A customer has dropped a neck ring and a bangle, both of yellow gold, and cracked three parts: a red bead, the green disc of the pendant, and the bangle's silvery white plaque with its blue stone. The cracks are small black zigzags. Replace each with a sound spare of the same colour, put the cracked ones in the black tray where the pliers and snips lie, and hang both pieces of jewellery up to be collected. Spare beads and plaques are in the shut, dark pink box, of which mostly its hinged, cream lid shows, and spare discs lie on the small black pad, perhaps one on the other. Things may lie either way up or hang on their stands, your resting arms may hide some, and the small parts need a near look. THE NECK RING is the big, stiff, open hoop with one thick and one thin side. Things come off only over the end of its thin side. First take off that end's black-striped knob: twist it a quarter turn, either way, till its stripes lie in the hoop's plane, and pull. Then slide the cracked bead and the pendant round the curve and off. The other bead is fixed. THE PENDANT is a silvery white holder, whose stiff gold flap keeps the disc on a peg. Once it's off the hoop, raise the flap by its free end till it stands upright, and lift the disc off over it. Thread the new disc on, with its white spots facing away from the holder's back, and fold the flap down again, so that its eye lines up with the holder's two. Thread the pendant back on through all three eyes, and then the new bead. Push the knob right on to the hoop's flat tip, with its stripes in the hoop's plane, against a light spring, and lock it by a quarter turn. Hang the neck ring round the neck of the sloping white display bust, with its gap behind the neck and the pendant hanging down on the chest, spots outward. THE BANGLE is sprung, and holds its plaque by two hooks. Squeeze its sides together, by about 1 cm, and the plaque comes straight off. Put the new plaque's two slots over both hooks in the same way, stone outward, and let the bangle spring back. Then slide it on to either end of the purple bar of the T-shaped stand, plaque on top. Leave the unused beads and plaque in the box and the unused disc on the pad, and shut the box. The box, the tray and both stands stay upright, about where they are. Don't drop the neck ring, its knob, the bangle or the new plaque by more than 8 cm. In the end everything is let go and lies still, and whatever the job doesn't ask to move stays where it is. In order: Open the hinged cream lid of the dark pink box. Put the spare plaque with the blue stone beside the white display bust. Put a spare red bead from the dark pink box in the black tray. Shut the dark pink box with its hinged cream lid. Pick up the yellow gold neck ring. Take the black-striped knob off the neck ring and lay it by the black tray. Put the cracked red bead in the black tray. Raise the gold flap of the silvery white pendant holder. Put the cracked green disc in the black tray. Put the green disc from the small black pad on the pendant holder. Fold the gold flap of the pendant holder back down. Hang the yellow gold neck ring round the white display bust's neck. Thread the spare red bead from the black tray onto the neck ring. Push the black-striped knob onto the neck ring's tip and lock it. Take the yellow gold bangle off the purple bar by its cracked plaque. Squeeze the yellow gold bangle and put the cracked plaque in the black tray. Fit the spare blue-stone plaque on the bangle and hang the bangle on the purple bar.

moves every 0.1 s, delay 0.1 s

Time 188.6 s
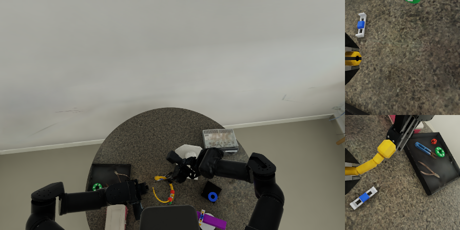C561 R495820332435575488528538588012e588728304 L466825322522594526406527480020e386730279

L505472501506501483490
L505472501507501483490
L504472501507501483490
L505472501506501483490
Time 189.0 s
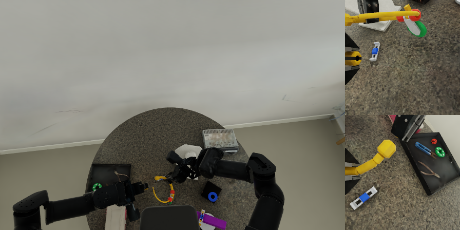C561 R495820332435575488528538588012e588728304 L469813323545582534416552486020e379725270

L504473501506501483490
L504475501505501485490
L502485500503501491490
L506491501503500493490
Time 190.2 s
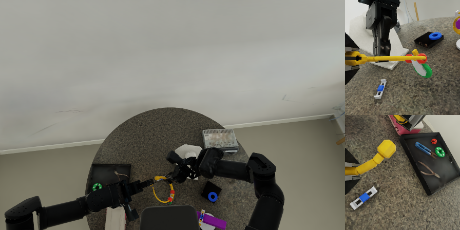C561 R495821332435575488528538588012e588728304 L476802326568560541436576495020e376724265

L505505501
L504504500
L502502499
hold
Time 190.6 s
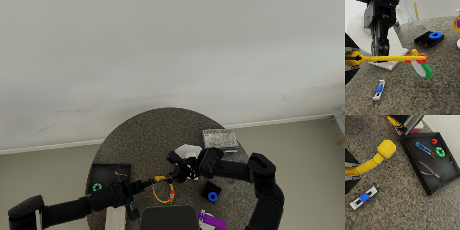C561 R495821332435575488528538588012e588728304 L478804326568560541436576495020e377725266

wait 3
L501501496499499500490
L501501494498498500490
L501501493
L500501494
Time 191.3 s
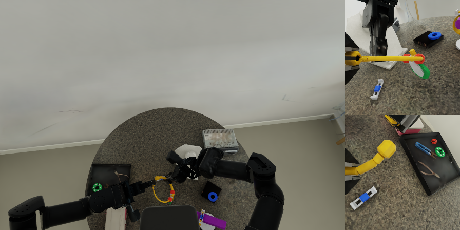C561 R495821332435575488528538588012e588728304 L478804325568561541436576493020e377726266

L501501494
L501501493
L501501493
L501501495
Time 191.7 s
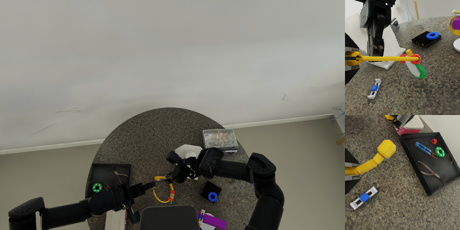C561 R495821332435575488528538588012e588728304 L479804322568561541436576493020e377726265

L501500495
L501500494
L501500494
L501500496
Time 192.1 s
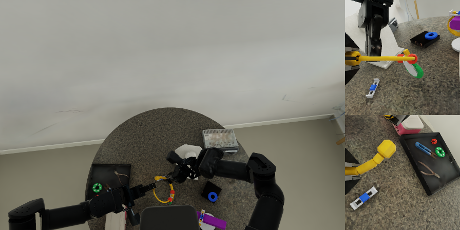C561 R495821332435575488528538588012e588728304 L479804321567561542436576493020e377726265

L501500497
L501500498
L501500498
L501500498
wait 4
R503498501501501496490 L500502499498499507490
R505496501503502492490 L499504500497499514490
R506494504504502490490 L500501502497499516490
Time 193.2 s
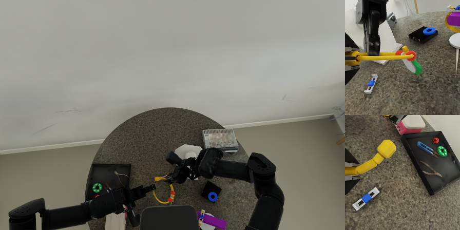C561 R496821331437577489530537588012e588727304 L478806320562567540430571490020e377726265

R506493505504502490490 L500501503497499516490
R506493506504502490490 L500501504497499516490
R506493506504502490490 L501501504497499516490
R505493506504502490490 L501501504497498517490
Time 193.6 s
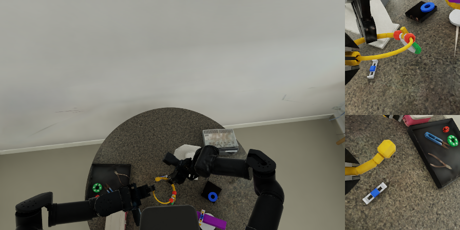C561 R498819331449586494537529588012e586724306 L478807319544582537415551486020e381728271

R505493505504501490490 L501501503497498517490
R505493505504501491490 L501501503497498516490
R505494505504501491490 L501501503497498516490
R505494505503501490490 L501502503497498516490
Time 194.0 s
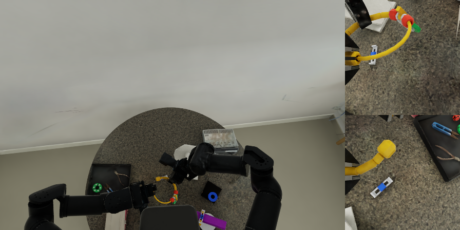C561 R499817331460592498542520588012e583721309 L478808320521592533406528482020e388731280

R505494505503501490490 L501503503496498516490e524512519
R504494505504501490490e488500504 L500503503496498516490e526512518
R504494505504501490490e488501504 L500503503496497516490
R503495503503501490490 L499503503497497517490
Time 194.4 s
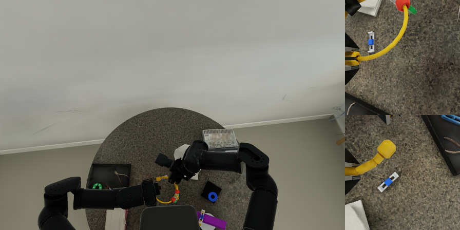C561 R501814331474596501545511589012e579720311 L478809320498596528402504479020e397735287

R504495504503501490490 L500502503497497517490
R503496504502501494490 L500501503498498510490
R503499505 L501500504500499503490
R502500504 L500499503500499500517
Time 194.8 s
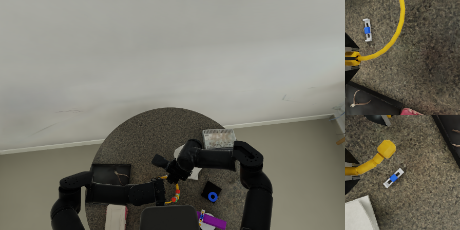C561 R502813331483599504547505588012e574719313 L478810320480595524404486477020e406737293

R501500504 L499499502500499500517
R501500503 L499499502500499500515
L499499504501499500505
L499499504
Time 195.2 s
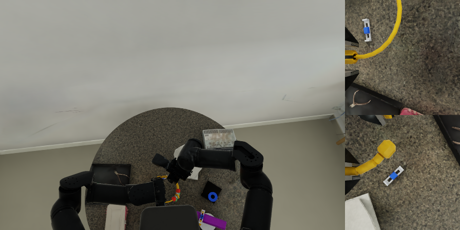C561 R502813332484599504548504588012e574719313 L478810319480595524404486477035e406737293

L499499502
L500500501
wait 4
L503488497
L505476494
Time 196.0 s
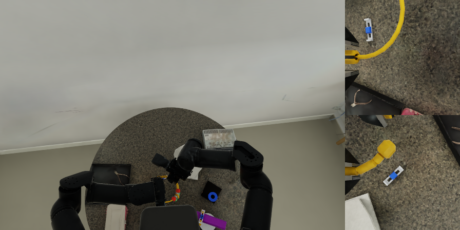C561 R502813332484599504548504588012e574719312 L477809320479595524404485476035e406737293

R503499501502502501490 L505479496497497495500
R506498502504505502490 L502489498495493491500
R512498501506510504490 L498497501493490489506e485490496
R516497500508514505490 L498501499491489487506e483490494
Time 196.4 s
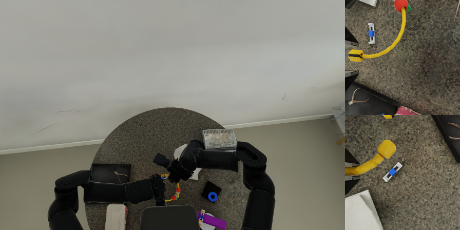C561 R503812334482598510552500585012e578720311 L479803318486597518405492470036e403735292

R519498499508515505490 L495501503493489487508
R518498499508515505490 L495501502493489487505
R518498499509515505490 L496503500492489488506
R518498498509515505490 L496503501492489488500
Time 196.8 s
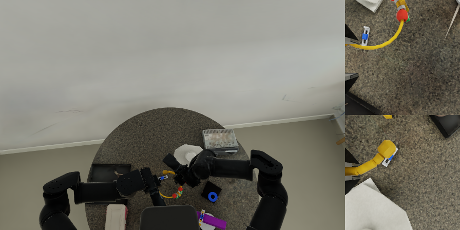C561 R510810336479594528569493572012e591723304 L478804319503600506411505456044e397733288

R519498498508514505490 L496503501491488488506
R519498498508514506490 L495503502491488488500
R519498499509515506490e523513472 L497503502492489487505
R519499498509515505490e520514472 L496504501492489487500
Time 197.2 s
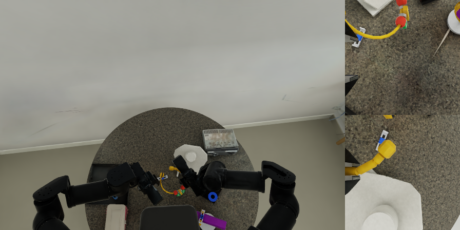C561 R517807337480587546583490555012e602726295 L478805319521598495421514441049e391733283

R518499497508515505490 L496505501492489488506
R517499497508515505490 L496506501492488488505
R518499497508515505490 L497506501492488488508
R518499497508515505490 L497507501491489488505
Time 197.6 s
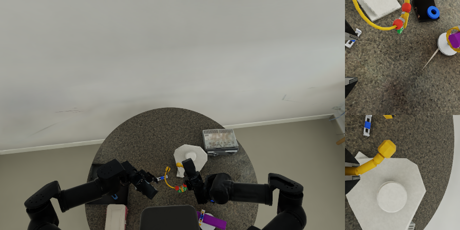C561 R524805339486577562594490534012e608731285 L477806320540591489435520427056e387733278

R518499497509515505490 L498508501491489487508
R517499498509514506490 L498509501492489488506
R517500497508514506490 L497509500492489488508
R517501497507513504490 L498508500492490489506
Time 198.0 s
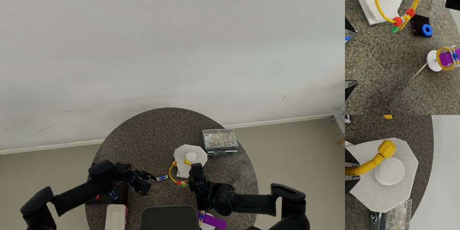C561 R531802340495566575599495512012e611734278 L477809320558580487451522416064e385735273

R511502496504509503490 L497507500495493493500
R509502497503507502490 L499505500496494494506
R509500500504507502490 L500504500496494494505
R508501500504507502490e499510489 L499505500496495495500
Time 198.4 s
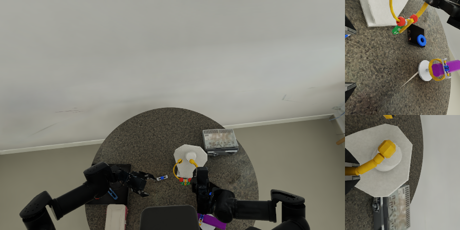C561 R536802339502561580600499498012e611737275 L477811321568572488462520410070e385737271

R507501499504506502490e498511489 L500504500496496495500
R505502498502505502490 L500503500497497496500
R504502498502504501490 L501504500496495493505
R504500500503504501490 L501505501494492490505
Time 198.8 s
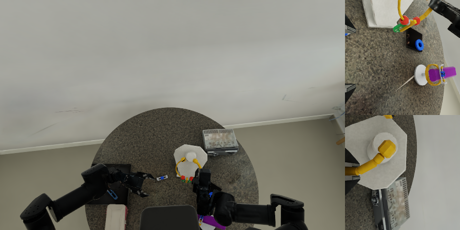C561 R538801340507556582600502490012e611740272 L477812321574566488469518407073e385738269

R503501499501503501490 L500508500494493493500
R502502499 L500505499497496497500
R500501500 Le502505495
Le501504496
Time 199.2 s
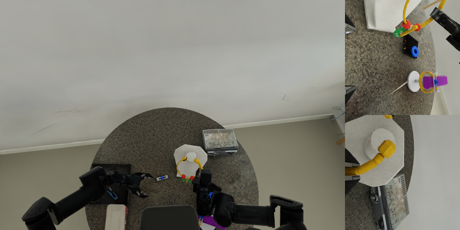C561 R539801340509555583599503487012e611740271 L476814321580560491478515404077e386740268

L502499499
L502500499
hold
hold
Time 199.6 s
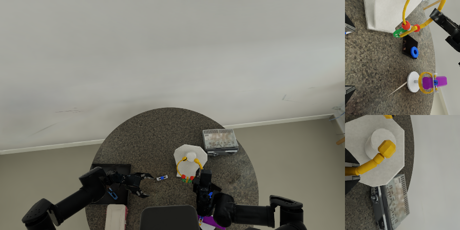C561 R539801340509555583599503487012e610741271 L477813321580560491478515404077e386741267

hold
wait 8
R502500515 L500501500498497496500
R505500530 L500503501496495493500
R506496533 L499506501496494494500
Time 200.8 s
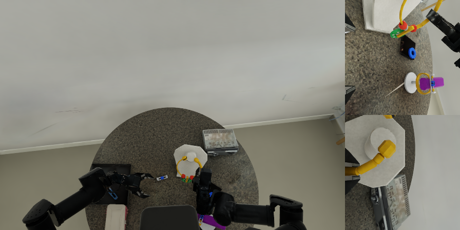C561 R540802343509556582599503487012e610741272 L477814321582556491480514403077e387742266

R505499532 L500505502495493492508
R504504531 L500505502493492490508
R504513522e492509501 L499508502493491491509
R502518511e491513496 L499507501494492492505
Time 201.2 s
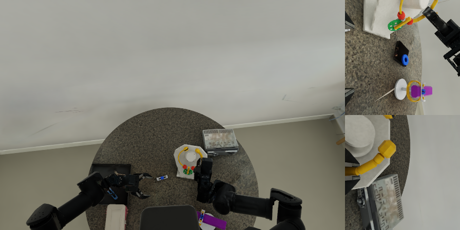C561 R541803355509555583599503487012e608740275 L477815322589545496492507401083e389745264

R501523500 L499505501496494494500
R501519497 L499504502497495495500
R500514498 L500502502498496496500
R499513497 L500502501498497497500
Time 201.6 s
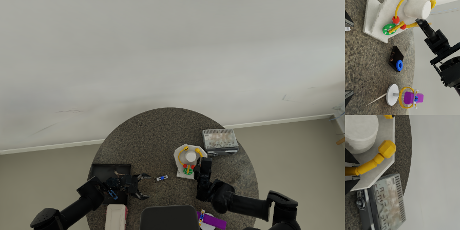C561 R542810356509555583599503487012e606744274 L477817322593537501500502400087e391749263

R499510497 L499501502498497497500
R500508498
R500508498
R500509497
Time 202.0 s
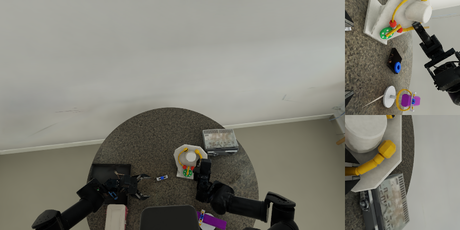C561 R542813356509555583599503487012e604746274 L477818322594534503503500400087e392750262

R500509497
R501508497
R501506497
R501505497
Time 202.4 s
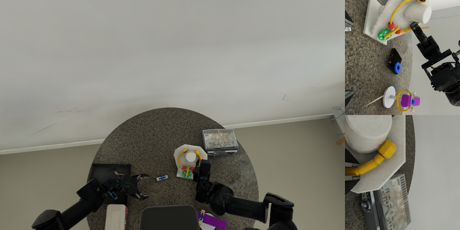C561 R541815356509554583599504487012e603747274 L477818322594534503503500400087e392750262

R501504497499500499516
R501504497499500499516
R501503497500500500514
R500501499500500500505
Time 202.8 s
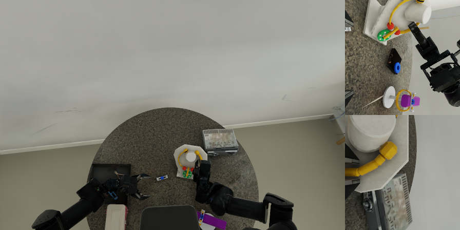C561 R542816355509555583599503487025e603747273 L477818322594534503503500400087e392750262

hold
hold
hold
hold
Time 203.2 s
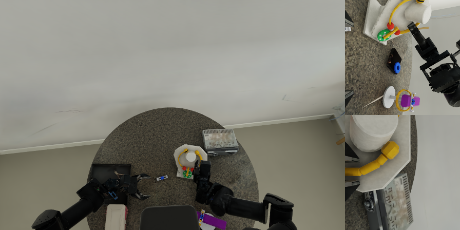C561 R542816355509555583599503487028e604747273 L477818322594534503503500400087e392750262

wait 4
R499491487
R497483474
R496480471497497498500
R498481475495495494500
R500482486495493493500
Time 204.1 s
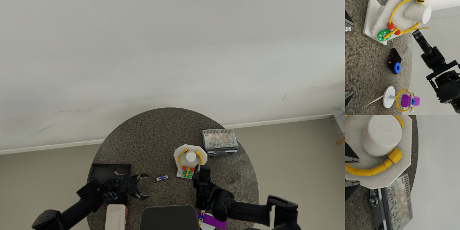C561 R541810346510557582599499489028e607744272 L477818322594534503503500400087e392750262

R500486492495493494500
R501490494494491492500
R500492492493489491500
R500493492493487491500e508487502
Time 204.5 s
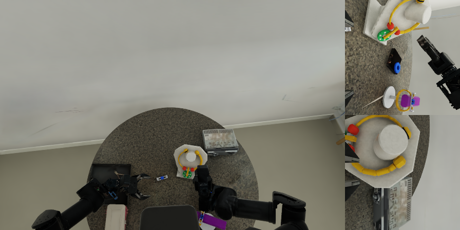C561 R541806341507563577599488501028e611738273 L477818322594534503503500400087e392750262

R500494491492486490500e507488502
R500495491492486490500
R499494492493486490500
R500495492492486490500
